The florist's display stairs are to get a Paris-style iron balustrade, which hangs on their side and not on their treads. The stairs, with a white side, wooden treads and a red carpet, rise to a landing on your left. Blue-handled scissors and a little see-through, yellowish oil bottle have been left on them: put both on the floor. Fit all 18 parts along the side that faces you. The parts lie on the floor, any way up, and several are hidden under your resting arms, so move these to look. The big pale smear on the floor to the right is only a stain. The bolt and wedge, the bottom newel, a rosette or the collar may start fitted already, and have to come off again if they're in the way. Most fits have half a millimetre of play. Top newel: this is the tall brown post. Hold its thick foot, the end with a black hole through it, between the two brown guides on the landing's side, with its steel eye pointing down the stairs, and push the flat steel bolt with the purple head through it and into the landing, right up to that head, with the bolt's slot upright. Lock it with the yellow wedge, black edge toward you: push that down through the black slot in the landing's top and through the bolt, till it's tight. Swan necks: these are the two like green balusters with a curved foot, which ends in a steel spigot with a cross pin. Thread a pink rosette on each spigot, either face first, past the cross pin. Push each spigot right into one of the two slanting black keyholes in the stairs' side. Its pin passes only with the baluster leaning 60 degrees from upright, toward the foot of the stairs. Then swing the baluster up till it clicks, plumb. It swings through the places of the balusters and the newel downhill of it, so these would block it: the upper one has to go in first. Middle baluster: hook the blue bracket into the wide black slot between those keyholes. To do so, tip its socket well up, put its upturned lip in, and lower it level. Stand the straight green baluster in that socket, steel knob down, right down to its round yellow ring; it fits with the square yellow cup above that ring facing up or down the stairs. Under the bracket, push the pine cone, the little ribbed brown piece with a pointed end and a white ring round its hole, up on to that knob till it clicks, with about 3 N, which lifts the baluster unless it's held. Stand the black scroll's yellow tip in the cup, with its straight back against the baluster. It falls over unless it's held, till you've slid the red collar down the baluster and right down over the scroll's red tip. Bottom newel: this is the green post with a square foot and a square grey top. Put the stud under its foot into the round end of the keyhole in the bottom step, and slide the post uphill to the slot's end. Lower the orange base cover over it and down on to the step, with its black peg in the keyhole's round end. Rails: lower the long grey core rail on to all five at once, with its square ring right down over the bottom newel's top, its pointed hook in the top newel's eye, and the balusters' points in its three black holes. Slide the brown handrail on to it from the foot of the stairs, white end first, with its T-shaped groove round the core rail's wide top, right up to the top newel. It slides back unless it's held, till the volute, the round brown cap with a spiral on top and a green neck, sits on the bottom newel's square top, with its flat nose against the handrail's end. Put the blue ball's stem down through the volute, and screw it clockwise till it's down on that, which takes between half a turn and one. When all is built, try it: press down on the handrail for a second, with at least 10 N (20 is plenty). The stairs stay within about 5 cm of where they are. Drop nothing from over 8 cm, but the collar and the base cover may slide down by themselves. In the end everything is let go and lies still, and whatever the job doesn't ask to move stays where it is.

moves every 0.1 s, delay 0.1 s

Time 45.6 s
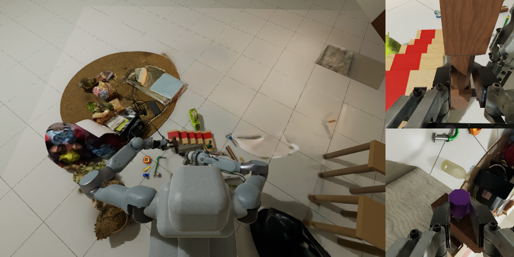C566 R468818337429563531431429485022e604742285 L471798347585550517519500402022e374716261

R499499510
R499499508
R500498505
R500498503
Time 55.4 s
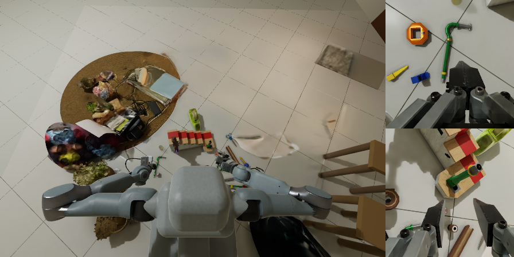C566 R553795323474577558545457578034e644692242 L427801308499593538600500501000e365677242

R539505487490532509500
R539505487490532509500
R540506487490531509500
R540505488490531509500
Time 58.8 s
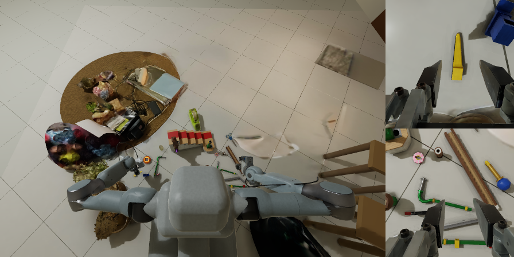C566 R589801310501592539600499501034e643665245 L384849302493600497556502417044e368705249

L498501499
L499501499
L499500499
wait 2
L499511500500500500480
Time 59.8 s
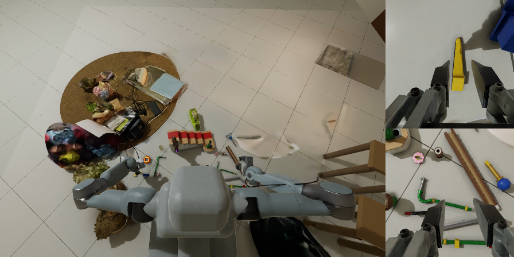C566 R589801310501592539600499501034e643665245 L383858301493600496556500417024e370712251

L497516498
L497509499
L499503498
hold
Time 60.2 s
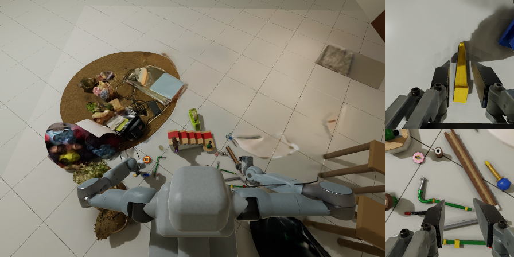C566 R589801310501592539600499501034e643665245 L383862301493600496556501417024e372715252

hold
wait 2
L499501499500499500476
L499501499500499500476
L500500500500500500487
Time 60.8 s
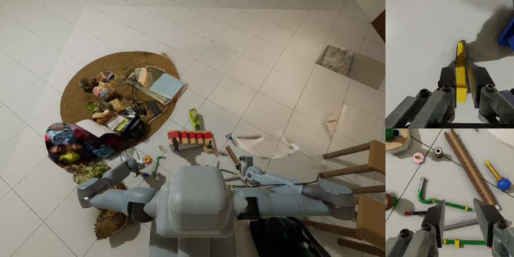C566 R589801310501592539600499501034e643665245 L383862301493600495556500417011e372715251

L500500501500500500490
L500500501500500500490
L500500501500500500490
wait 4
R476496504506490509500 L505480501501504500490
R451493507512480517500 L510460502502508500490
R448494502512478518500 L526461507506521499490
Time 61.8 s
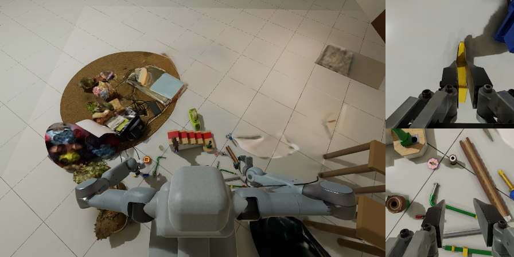C566 R581799313487588546599508513034e643664245 L383857301492600496553501415011e371712251

R448495502512479518500 L544471510508533498490
R447495505512479518500 L553476505507536498490
R447495505512478519500 L550476505508536498490
R448494508514478519500 L549476505508536498490
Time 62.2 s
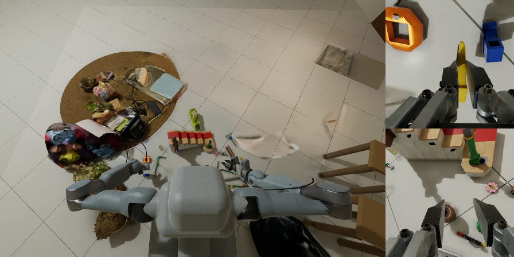C566 R553794314443566549580530552034e644676243 L400843307495599514503514401011e367701249

R450494510514479518500 L548476505507535499490
R449493512514479519500 L549475506507535499490
R450492514514479519500 L548475506508535498490
R450493514514479519500 L546476505507535498490
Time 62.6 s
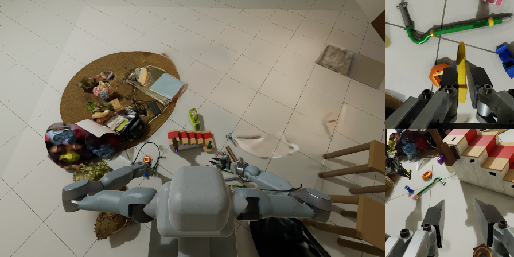C566 R529790316414536535547534581034e640704240 L420833311506596526453526416011e366697248

R449492514514479519500e464586509 L545476505507535499490
R449494514514480518500e455582520 L545475507508535499490
R449493515514480519500 L544475506508535499490
R457495513512482516500 L543476506508535499490
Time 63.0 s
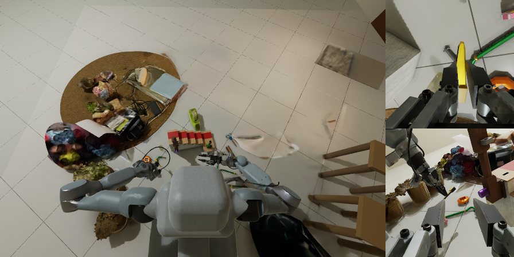C566 R506785318400504508508523597034e625735247 L439823314522593530417534455011e366696248

R464499511510485512500 L543476507509535499490
R483502507505493506500 L541476507510535498490
R496503504 L539475507510534497490
R503503499 L535476507510534497490
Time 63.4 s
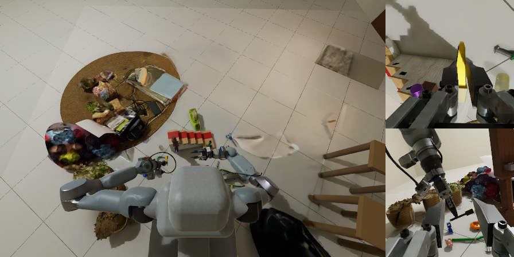C566 R497784321400493496495514599034e612747257 L457814315539588526408539508011e366696250

R501501498 L533476507511534497490e501508502
R501501498 L529477507512533496490e502508502
L527479505512532495490
L525480504512533495490
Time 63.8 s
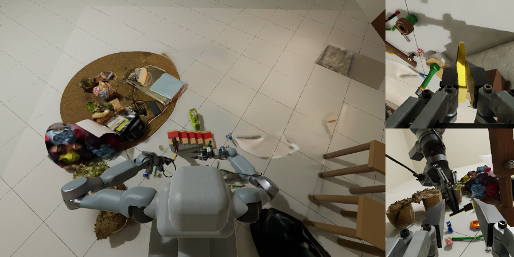C566 R497784321400493495494514599034e613747258 L470804316556581516428538559011e367699252

Re503496505 L525479506512533495490
Re504495506 L524479507512532496490
L524479506512532495490
L520483505510526496490
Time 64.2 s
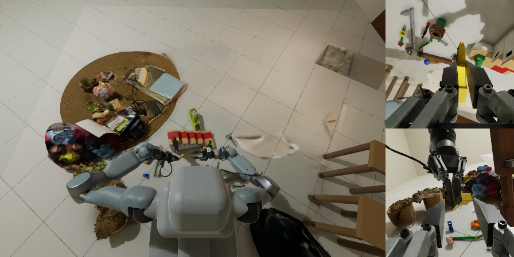C566 R497785320400493495494515599034e613746258 L481795316566575499470528591011e369704259

L513488505507518497490
L507494502503509498490
hold
hold
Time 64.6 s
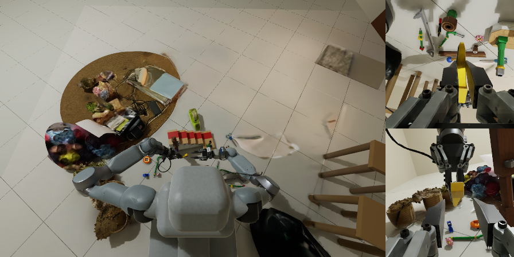C566 R497784321400493495494514599034e613746258 L484792317568573493486522596010e371706264

hold
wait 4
R491498499500500500495
R482496498500501500495
R476494496
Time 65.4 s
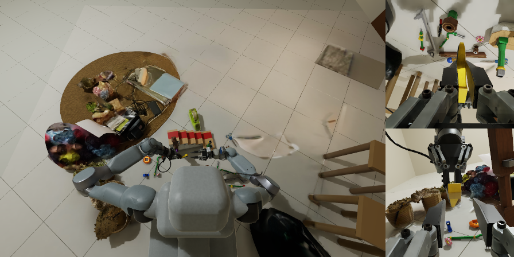C566 R495784322400494497496514599031e613747259 L484792317568573493486523596010e371706264

R476496495
R482498496
R488498497
R493498498
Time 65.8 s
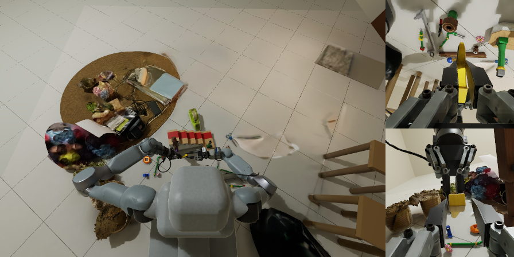C566 R488784321400493497496515599030e611748259 L484792317568573492486523596010e371706264

R496498498
R497498499
R498499499
R498499499
R498499499
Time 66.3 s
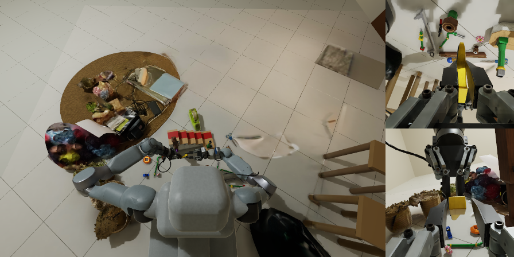C566 R487783320400493496495515599030e610748259 L484792317568573492486523596010e371706264

hold
hold
hold
hold
R500500500500500500470
